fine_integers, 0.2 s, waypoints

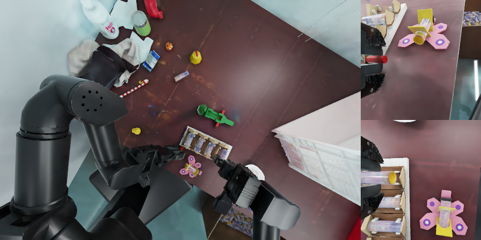R 413 -59 92, 2 1 -100, -42 91 0, 22. L 282 80 33, 45 -43 -78, -34 72 -60, 13. Camera 406 224 778, -4 -4 -100, 77 -63 0
41299,-5891,9193,-6695,30435,99,2156,28208,7988,3346,-6761,25854,-8049,1313

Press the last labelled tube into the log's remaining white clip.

41526,-5763,9065,-6921,30284,-100,1068,27993,8074,3212,-6784,25915,-8000,0
